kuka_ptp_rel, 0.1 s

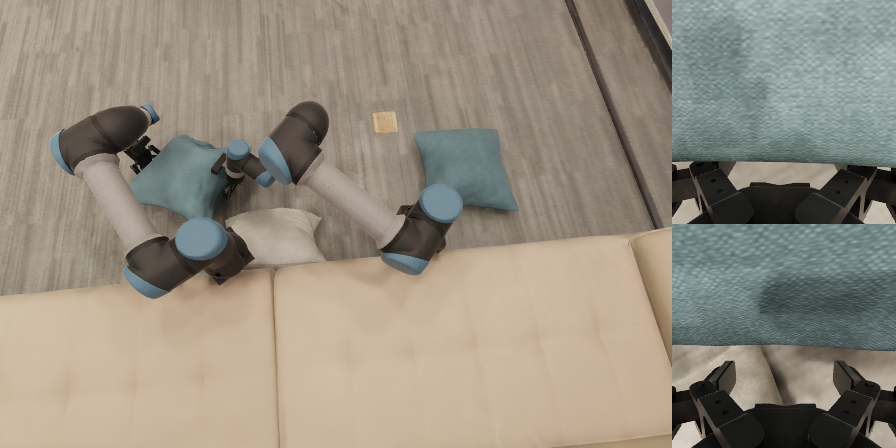R joints -213 -17 80 -163 -73 -10, 345 349 159, -10 33 -94, 84 -48 -26, 85. L joints -95 -8 56 -103 -98 143, 515 687 101, -45 -38 -81, -85 47 25, 85. Camera -294 10 1534, 30 -5 -95, -15 -99 0

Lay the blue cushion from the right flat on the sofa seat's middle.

R: PTP_REL {A1 -0.26, A2 -0.74, A3 1.01, A4 0.11, A5 0.23, A6 -0.01}
R: GRIP(85.0)
L: PTP_REL {A1 -0.50, A2 -0.31, A3 0.43, A4 0.41, A5 0.03, A6 -0.26}
L: GRIP(84.9)
